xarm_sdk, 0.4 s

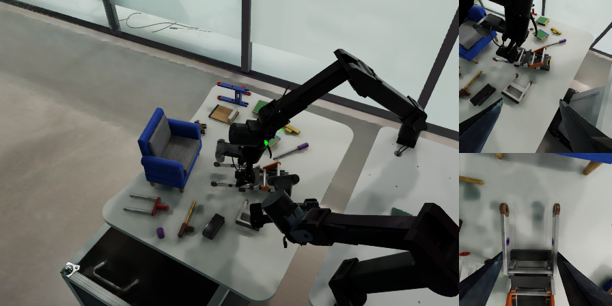R 415 47 35, 30 15 -94, 40 -92 -2, 85. L 237 166 131, 43 -63 -65, -83 -56 0, 93. Camera 58 757 1024, 32 -58 -75, -88 -48 0
right.set_servo_cartesian([415.0, 47.0, 35.4, -178.7, -19.8, 23.2])
right.set_gripper_position(767)
left.set_servo_cartesian([236.6, 166.0, 130.9, 179.9, -49.8, -55.6])
left.set_gripper_position(844)

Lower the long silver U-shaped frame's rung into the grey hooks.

right.set_servo_cartesian([415.5, 45.5, 26.3, -180.0, -19.6, 23.5])
right.set_gripper_position(390)
left.set_servo_cartesian([236.7, 166.0, 131.0, 179.9, -49.8, -55.6])
left.set_gripper_position(850)
